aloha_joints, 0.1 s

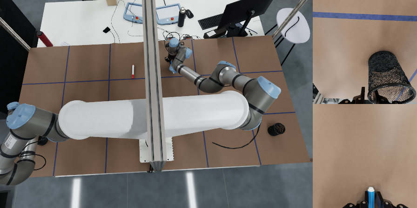R joints 50 -27 31 -60 120 41, 749 -191 16, 4 1 -100, 15 -99 0, 22. L joints -81 -62 -91 -77 -132 20, 89 958 96, -59 1 -81, -1 -100 0, 22. Camera -250 -5 1615, 35 -1 -94, -6 -100 -1
[-1.411, -1.083, -1.584, -1.348, -2.305, 0.351, 0.25, 0.879, -0.463, 0.537, -1.039, 2.097, 0.719, 0.25]

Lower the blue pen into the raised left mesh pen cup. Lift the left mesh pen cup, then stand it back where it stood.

[-1.419, -1.081, -1.591, -1.337, -2.300, 0.359, 0.00, 0.881, -0.468, 0.551, -1.050, 2.098, 0.717, 0.00]
